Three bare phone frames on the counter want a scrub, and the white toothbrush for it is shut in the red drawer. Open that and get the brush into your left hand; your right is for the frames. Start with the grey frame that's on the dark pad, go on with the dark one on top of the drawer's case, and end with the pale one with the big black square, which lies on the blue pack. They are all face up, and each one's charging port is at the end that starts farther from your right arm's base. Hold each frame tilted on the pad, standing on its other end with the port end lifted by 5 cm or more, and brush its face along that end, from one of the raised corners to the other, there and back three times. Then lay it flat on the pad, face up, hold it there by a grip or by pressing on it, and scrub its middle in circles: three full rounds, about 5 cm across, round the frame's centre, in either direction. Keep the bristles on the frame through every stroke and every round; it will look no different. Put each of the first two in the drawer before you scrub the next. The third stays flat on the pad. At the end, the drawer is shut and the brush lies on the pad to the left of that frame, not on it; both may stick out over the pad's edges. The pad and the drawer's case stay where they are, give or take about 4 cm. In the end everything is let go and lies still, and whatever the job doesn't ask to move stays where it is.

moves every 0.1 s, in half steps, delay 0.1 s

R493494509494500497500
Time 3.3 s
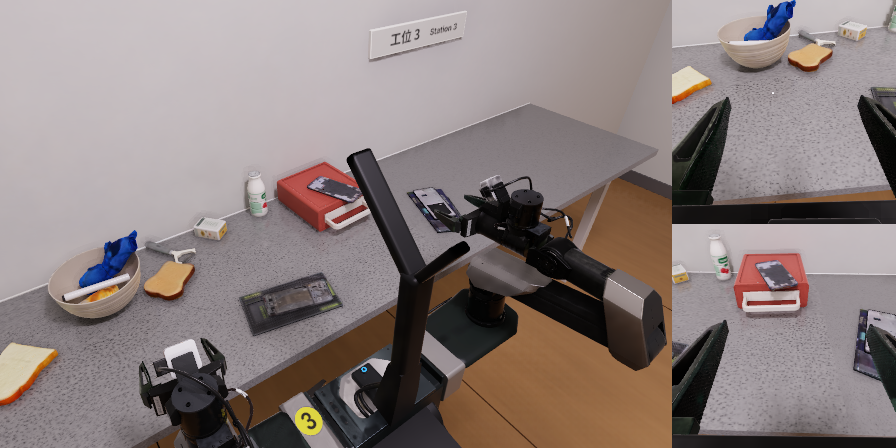C537 R565644458441509580580501560094 L434653365447509584585505553095

R485494520489502493500
R464486550478502483489
R446486576467504476489
R423508601457502470485
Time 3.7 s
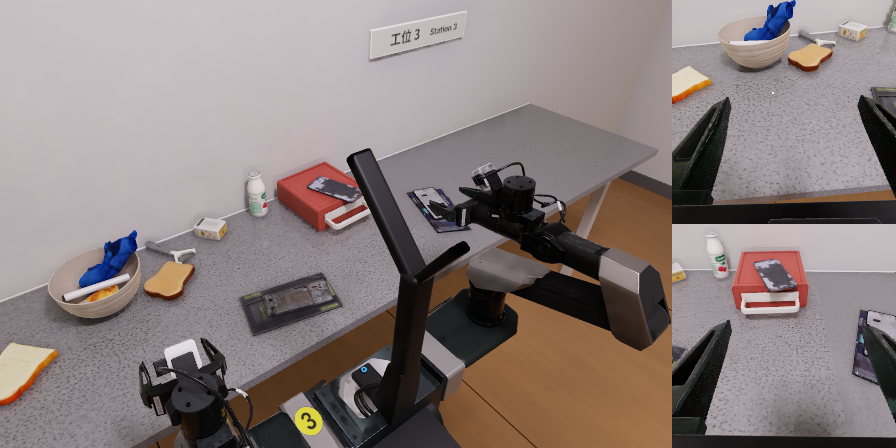C537 R561639463442516580581500559087 L434653365447509584585505553095

R411530618452502468491
R396560624450500465488
R385582629450498464492
R378610622452496464489
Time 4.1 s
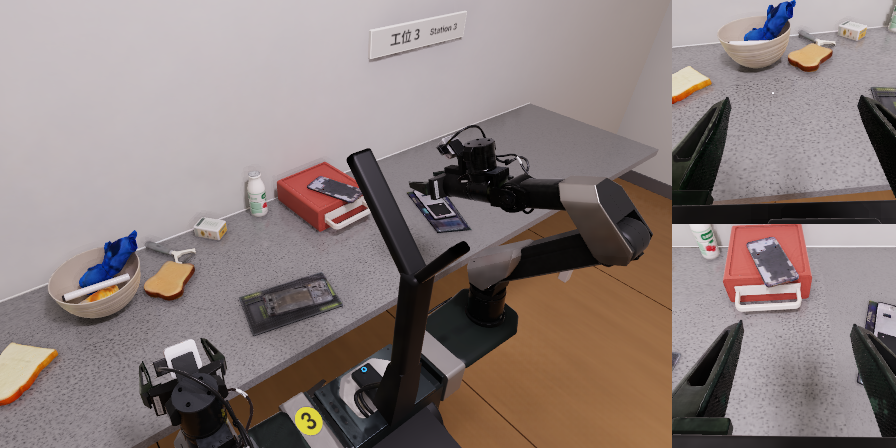C537 R550639479446537575581501558071 L434653365447509584585505553095

R373632615452494464493
R374658601454492464491
R380674590456492464494
R394684571460492467492
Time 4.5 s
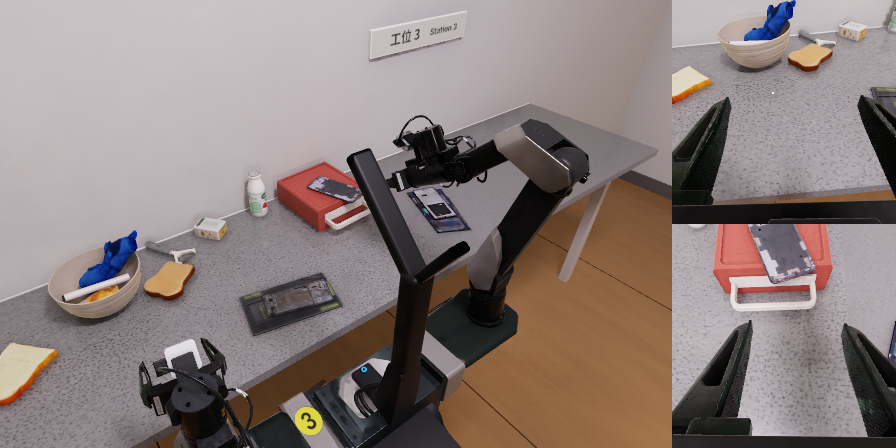C537 R533651495450557565580501560059 L434653365447509584585505553095

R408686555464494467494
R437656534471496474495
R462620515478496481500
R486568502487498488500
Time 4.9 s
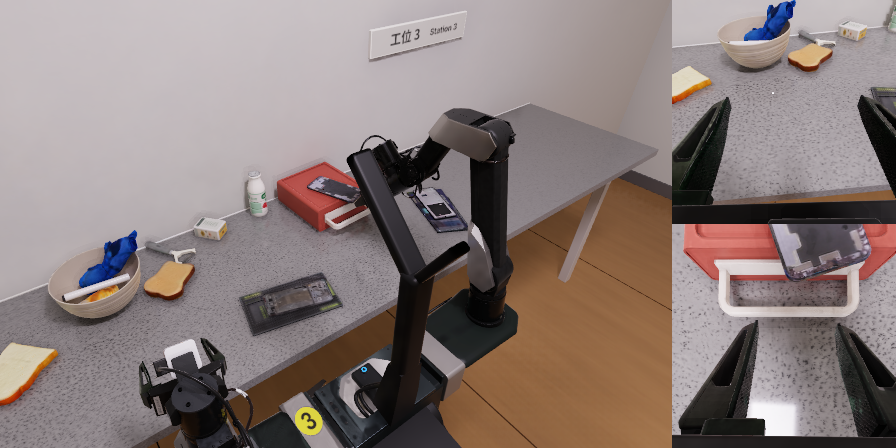C537 R519675504457573553578500563051 L434653365447509584585505553095

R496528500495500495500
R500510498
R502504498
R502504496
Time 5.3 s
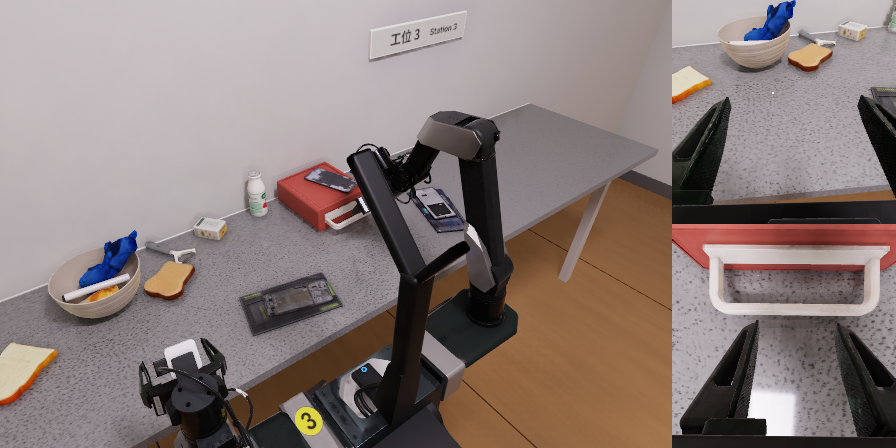C537 R517680505459576550577500564050 L434653365447509584585505553095

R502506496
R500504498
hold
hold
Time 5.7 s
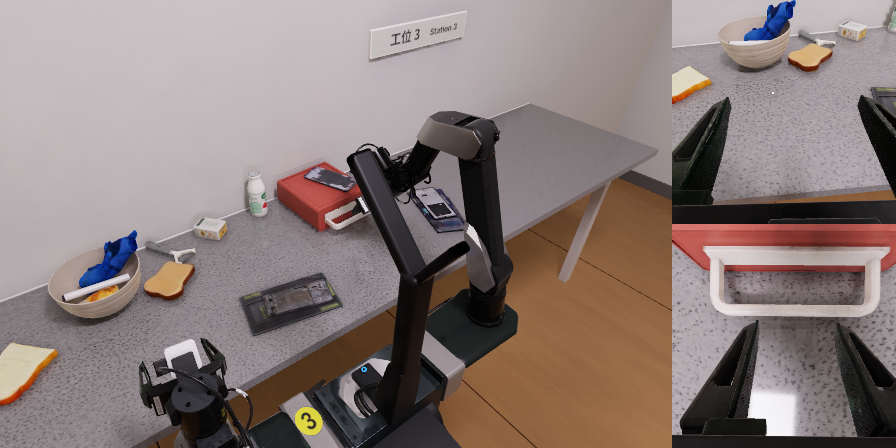C537 R517680505459576550577500564050 L434653365447509584585505553095

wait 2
R495506505493500493500
R493510511487500488500
R481520526474500479500
R474532533464500469500
R471544537469500474500
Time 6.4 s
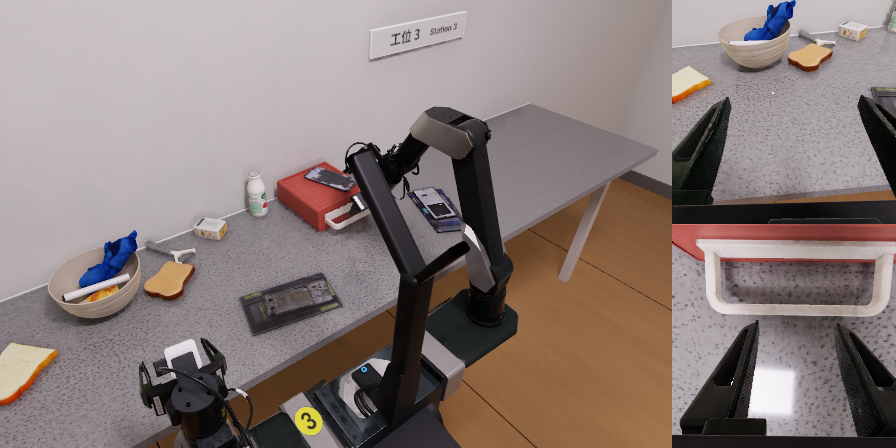C537 R515682506468586539577499564050 L434653365447509584585505553095

R478556533474500479500
R490562517484500486500
R497562510493500493500
R509538493
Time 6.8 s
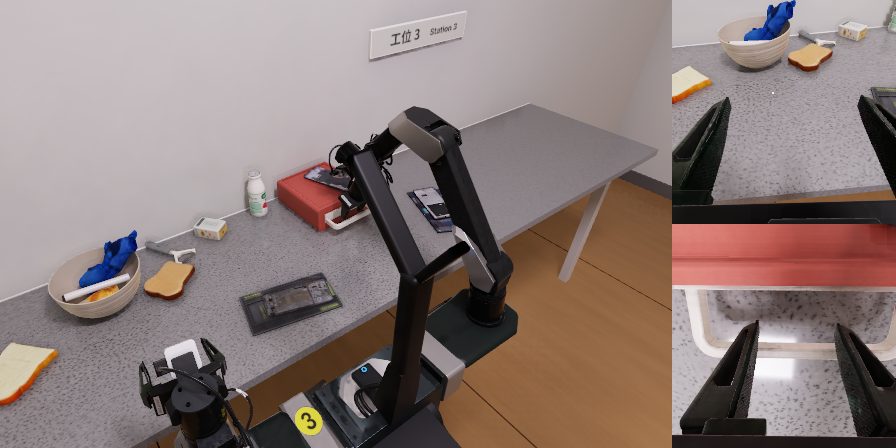C537 R510690512478593528577500564050 L434653365447509584585505553095

R521518480
R537504460
R549496444
R559492431
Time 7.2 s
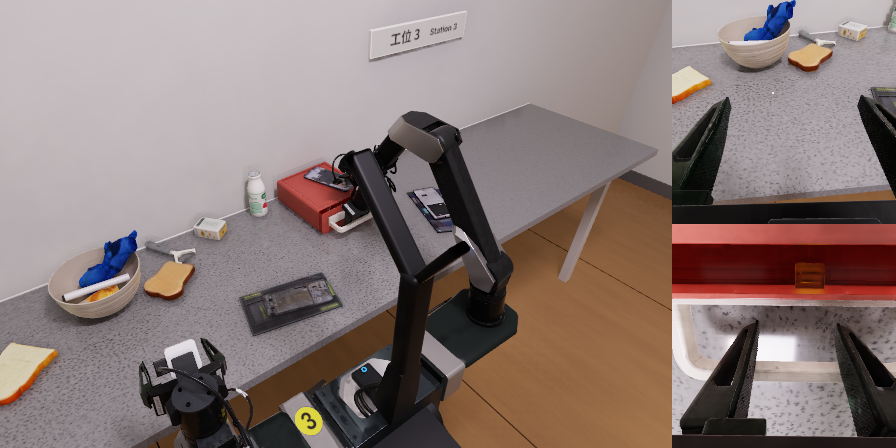C537 R514694508478594527577500564050 L434653365447509584585505553095

R562490427
R562488425
R562488425
R562488427
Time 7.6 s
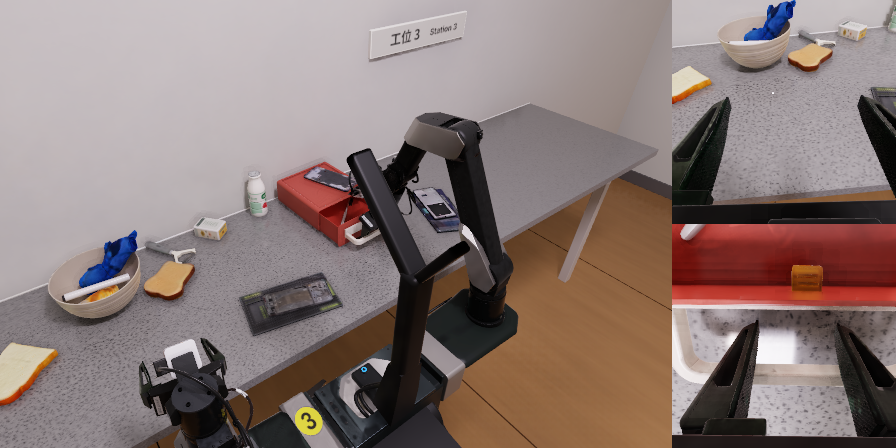C537 R526695494479594526577500564050 L434653365447509584585505553095

R560488427
R548490441
R536490456
R526490471
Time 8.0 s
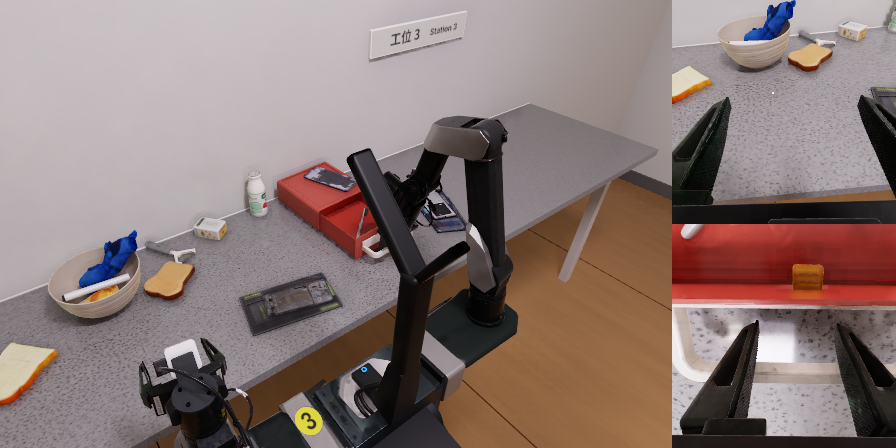C537 R537694481479594526577500564050 L434653365447509584585505553095

R519492478
R507478493
R496462503
R495420507
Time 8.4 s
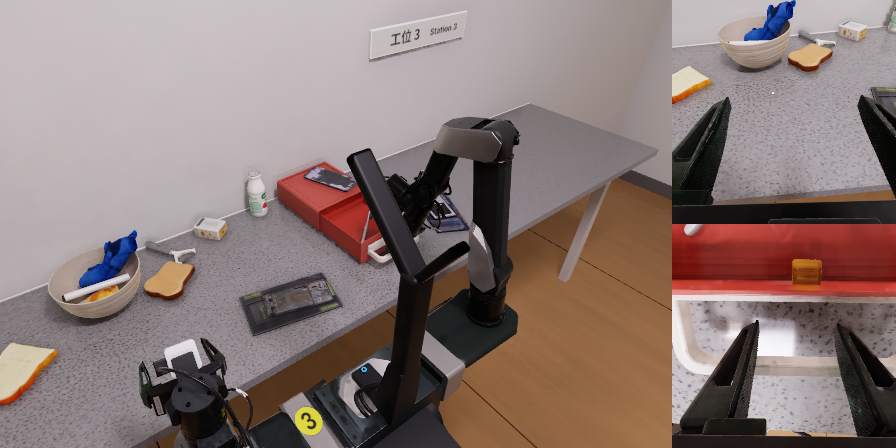C537 R539693478480595525577500564050 L434653365447509584585505553095

R491384511505500505500
R467378540514500514494
R445392570522500521494
R435420587522500519490
